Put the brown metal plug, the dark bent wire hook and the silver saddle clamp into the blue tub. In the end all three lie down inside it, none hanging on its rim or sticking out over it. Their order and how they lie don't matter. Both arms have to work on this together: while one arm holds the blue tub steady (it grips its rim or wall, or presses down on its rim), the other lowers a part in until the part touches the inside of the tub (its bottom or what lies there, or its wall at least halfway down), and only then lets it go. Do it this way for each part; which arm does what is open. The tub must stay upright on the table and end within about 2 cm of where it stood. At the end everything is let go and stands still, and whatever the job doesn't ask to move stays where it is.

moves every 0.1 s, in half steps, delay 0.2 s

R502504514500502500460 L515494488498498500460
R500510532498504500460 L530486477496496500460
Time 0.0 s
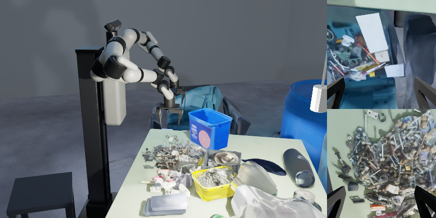C519 R508665662501600500600499490089e450580612 L518668750502600500401502511089e472581810

R502518550498506500462 L546476463490490503466
R500526558496508502483 L549474456487486506487
R496522541498506502500e549522523 L537482468490490503500e528500481
R499524548496508500500e556530530 L526488467489488505500e526500481
R504528552492516501500 L540478461484482504500
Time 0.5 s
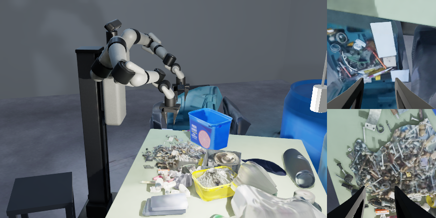C519 R509668670500600498599500484037e459587615 L527663744502600494400502503040e477583808

R502526556496512502500 L554468464488484497500
R495534559496514504500 L543478467486484500500
R500542552490522503500 L538484462480478504500
R503526548496512502500 L537484472486484500500
R503530548494514503500e546526553 L529488473488486501500
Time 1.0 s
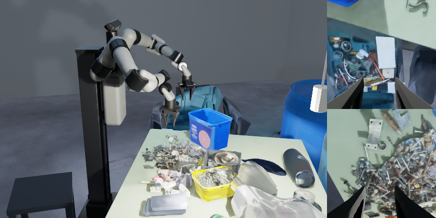C519 R509675679498600491595500469037e472597625 L536657736500598482401498488040e483586804

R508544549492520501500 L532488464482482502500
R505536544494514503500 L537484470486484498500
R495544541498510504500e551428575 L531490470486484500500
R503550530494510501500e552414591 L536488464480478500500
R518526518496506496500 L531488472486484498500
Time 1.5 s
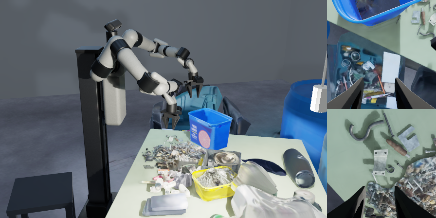C519 R508687690491599487589502455037e484601639 L546653729505595470404496473040e487594801

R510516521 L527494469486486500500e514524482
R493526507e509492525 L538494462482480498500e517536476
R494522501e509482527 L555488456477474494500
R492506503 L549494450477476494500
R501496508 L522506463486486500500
